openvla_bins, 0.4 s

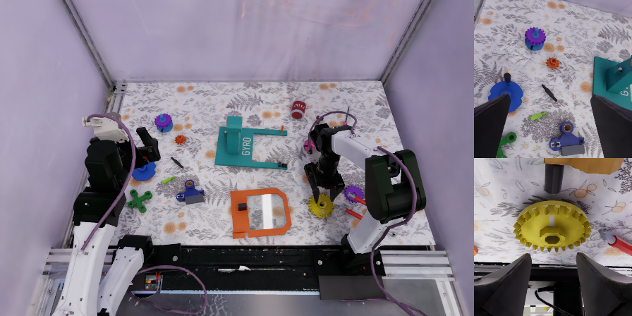R 282 127 981, 4 64 77, 99 -11 4, 50. L -271 -39 824, -2 -66 75, 97 -19 -15, 84. Camera 965, -1 -51 -86

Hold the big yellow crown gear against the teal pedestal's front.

129 135 135 129 128 128 150 128 128 128 128 128 128 255
